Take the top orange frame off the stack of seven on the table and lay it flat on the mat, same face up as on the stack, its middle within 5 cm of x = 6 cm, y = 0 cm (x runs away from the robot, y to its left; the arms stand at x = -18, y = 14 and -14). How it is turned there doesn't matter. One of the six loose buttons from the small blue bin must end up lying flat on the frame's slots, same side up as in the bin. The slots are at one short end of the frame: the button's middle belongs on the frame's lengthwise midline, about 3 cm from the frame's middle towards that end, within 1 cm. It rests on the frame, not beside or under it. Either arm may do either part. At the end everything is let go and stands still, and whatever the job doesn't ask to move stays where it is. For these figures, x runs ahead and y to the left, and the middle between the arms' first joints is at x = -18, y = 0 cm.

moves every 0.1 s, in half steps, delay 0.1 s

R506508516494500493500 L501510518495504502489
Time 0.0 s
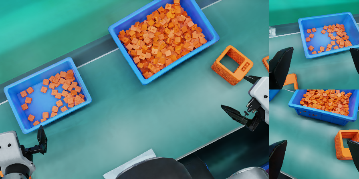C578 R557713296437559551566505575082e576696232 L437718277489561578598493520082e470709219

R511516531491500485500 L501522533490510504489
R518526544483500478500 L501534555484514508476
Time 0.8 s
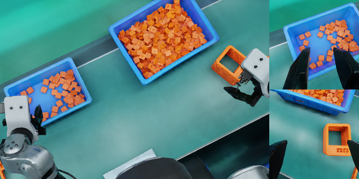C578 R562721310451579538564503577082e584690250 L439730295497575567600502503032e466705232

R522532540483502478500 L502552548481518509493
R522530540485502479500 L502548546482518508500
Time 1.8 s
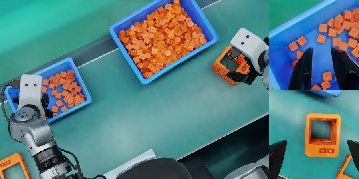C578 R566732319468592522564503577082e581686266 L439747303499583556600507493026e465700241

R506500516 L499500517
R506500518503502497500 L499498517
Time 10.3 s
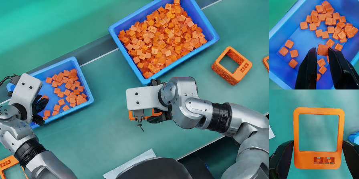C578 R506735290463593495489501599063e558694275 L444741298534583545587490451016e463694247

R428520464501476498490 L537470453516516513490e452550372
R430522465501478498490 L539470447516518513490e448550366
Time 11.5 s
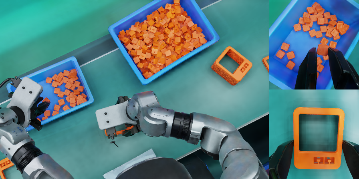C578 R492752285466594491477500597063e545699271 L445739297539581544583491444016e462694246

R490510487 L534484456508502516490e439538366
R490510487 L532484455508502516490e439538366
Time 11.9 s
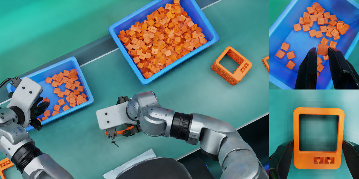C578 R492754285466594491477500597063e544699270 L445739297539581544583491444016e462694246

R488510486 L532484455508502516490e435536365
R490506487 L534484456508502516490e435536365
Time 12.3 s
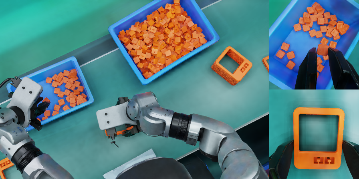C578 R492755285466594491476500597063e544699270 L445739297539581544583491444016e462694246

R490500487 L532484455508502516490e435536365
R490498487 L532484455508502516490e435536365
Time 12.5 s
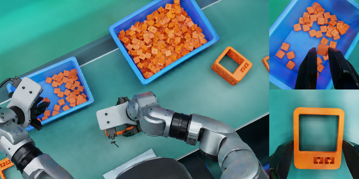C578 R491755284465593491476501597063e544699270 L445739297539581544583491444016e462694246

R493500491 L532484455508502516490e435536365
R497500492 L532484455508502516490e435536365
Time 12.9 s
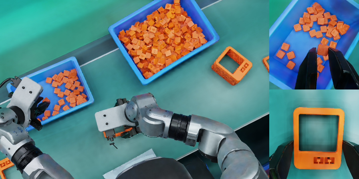C578 R491755283465593490476501597063e544700270 L445739297539581544583491444016e462694246

L532484455508502516490e435536365
L532484455508502516490e435536365
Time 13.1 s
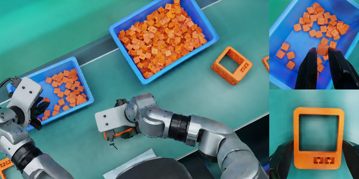C578 R491755283465593490475501597063e543700270 L445739297539581544583491444016e462694246

L532484455508502516490e435536365
L532484455508502516490e435536365
L532484455508502516490e435536365
L532484455508502516490e435536365
L532484455508502516490e435536365
L532486455508502516490e436536363
L532484455508502516490e436536363
L532484455508502516490e436536363
L532484455508502516490e435536365
L532484455508502516490e436536363
L532486455508502516490e436536363
L532484455508502516490e436536363
L532484455508502516490e435536365
L532484455508502516490e435536365
L498500499500500500490e500498500
L494502500e495496502
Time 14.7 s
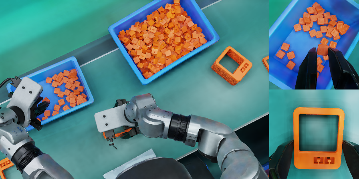C578 R491755283465593490475501597063e543700270 L445739297539580545583491445016e462694246

L487502499497500503490e490490504
L484506498491500505490e485484505
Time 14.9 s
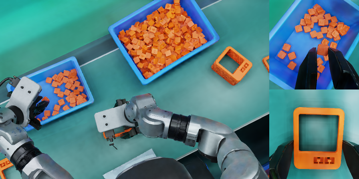C578 R491755283465593490475501597063e543700270 L444738297539580545583491445016e461693246

L480508496491500505490e482478508
L476510494489500506490e478474506
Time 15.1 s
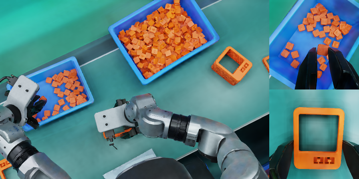C578 R491755283465593490475501597063e543700270 L442738298538582544583491445016e459691247

L476510494491500505490e475470507
L479508493490500504490e474464506
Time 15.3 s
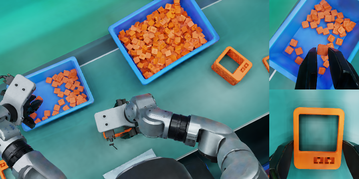C578 R491755283465593490475501597063e543700270 L439738298536583543584492446016e457688247

L484506491490502504490e474462504
L486500492492504503490e472458504
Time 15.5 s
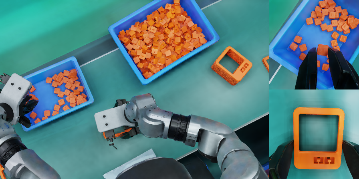C578 R491755283465593490475501597063e543700270 L437737298535584541584492446016e454685248

L490498492494506504490e472456499
L497494492495508502490e470450498
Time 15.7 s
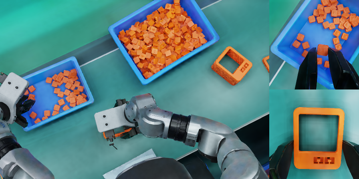C578 R491755283465593490475501597063e543700270 L435736297534585540583492445016e453682248

L505488493497510501490e469444496
L508480497502510501490e463430491
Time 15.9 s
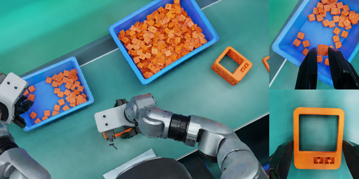C578 R491755283465593490475501597063e543700270 L436736297535586538582492443016e453681249

L510474498506510502490e453412483
L511472494506508502490e430386471
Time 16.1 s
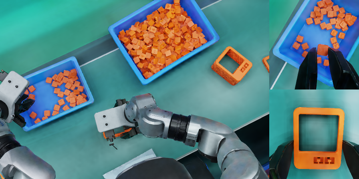C578 R491755283465593490475501597063e543700270 L438732299536584540579495439016e456681252

L516478483501508498490e402366449
L540486482501514492490e384376419
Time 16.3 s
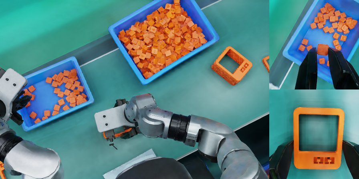C578 R491755283465593490475501597063e543700270 L434728298532584543581499442016e458675255

L565488490505524489490e382402399
L575478503510530491490e391434392
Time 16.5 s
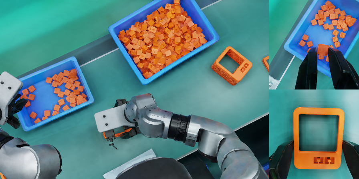C578 R491755283465593490475501597063e543700270 L436729294536584541581494442016e453666254

L572464519518532499490e414458399
L553452529523524507490e440472421
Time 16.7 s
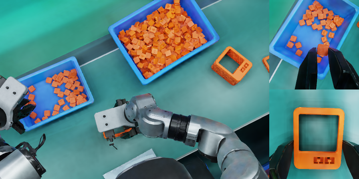C578 R491755283465593490475501597063e543700270 L442728294545581538575489435016e447663248

L532454526521514511490e466476447
L519472512514502512490e483474469
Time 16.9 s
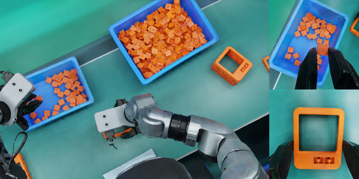C578 R491755283465593490475501597063e543700270 L445724297547579539570494429016e444662245

L512488498509496510490e490472478
L509492495507494509490e490470478
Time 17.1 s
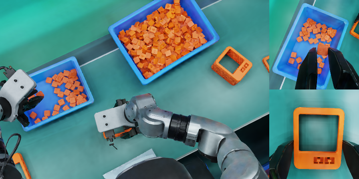C578 R491755283465593490475501597063e543700270 L445723298547579540570494428016e443663244

L509492493507494509490e490470478
L509492493508494508490e490468478
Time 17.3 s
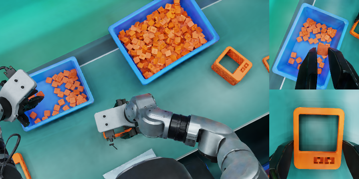C578 R491755283465593490475501597063e543700270 L445723298547579540570494428016e443663244

L509490493508494508490e491468479
L511490494508494508490e491468479
L511490494506494507490e491468479
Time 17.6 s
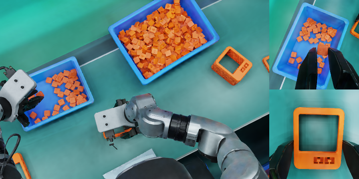C578 R491755283465593490475501597063e543700270 L445723298546579540570495429016e443663244

L514490493506496507490e491468479
L514490493506496507490e491468479
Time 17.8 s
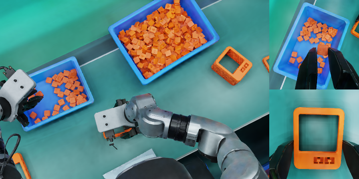C578 R491755283465593490475501597063e543700270 L445723298546579540570495429015e443663244

L515490491506496507490e491468479
L515490491506496507490e491468479
L515492491506496507490e491468479
L515492491506496507490e491468479
L516492492506496507490e491468479
L515492491506496507490e491468479
L515492491506496507490e491468479
L516492492506496507490e491468479
L516492492506496507490e491468479
L516492492506496507490e491468479
L515492491506496507490e491468479
L515490491506496507490e491468479
L516490492506496507490e491468479
L515490491506496507490e491468479
L516490492506496507490e491468479
L515490491506496507490e491468479
L515490491506496507490e491468479
R502500501500500500520 L500500500500500500490
R500500500500500500520
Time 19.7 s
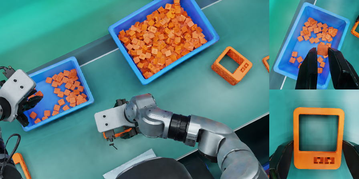C578 R491755283465593490475501597068e543700270 L445723298546579540570495429015e443663244

R500500500502500501513
hold
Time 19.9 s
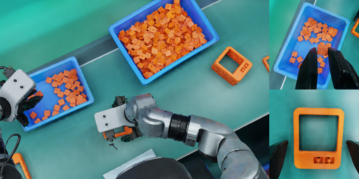C578 R490755283465593490475501597081e543700270 L445723298546579540570495429015e443663244

hold
R503502497
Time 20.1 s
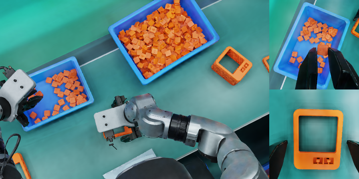C578 R490755283464593490475500597081e543700269 L445723298546579540570495429015e443663244

R503502499
R502476501 L507502499499516502490
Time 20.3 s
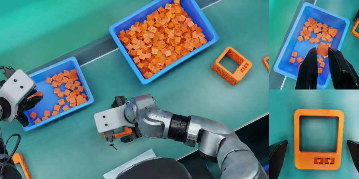C578 R490755283464593490475501597081e544700270 L445723298546579540570495429015e444663244

R502452501 L514504497501530503490
R514432504 L517502496501538503490
